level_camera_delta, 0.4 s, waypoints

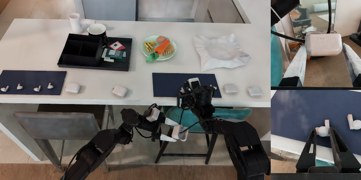R 229 730 551, -23 43 87, 97 0 25, 23. L 172 726 355, 93 -9 -35, -35 1 -94, 59. Camera 751, 2 79 61, 100 -2 0

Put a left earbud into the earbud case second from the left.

R491475416473455487477 L500500500500500500460
